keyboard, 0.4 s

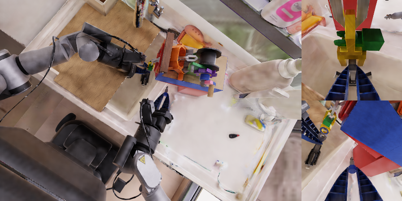R 164 670 71, 43 39 81, 79 -60 -13, 16. L 98 740 199, 84 51 -16, -18 -2 -98, 12. Camera 743, 15 98 8, 99 -15 0

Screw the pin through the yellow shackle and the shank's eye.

R> a40 f4 w27 i1 q3 l10 x16 L> x12
